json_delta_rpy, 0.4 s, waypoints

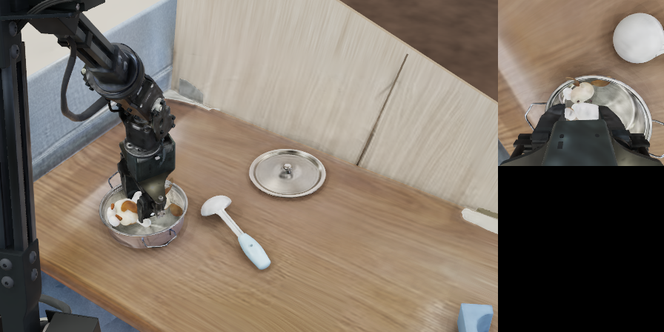R 257 148 26, 8 18 -98, -35 -91 -20, 33. Camera -154 -324 570, 62 47 -63, 61 -80 0

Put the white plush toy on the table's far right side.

{"arm": {"position": {"x": -1.2, "y": 1.1, "z": 24.7}, "rotation": {"roll": -4.9, "pitch": 2.4, "yaw": 0.5}, "grip": 0.00}}
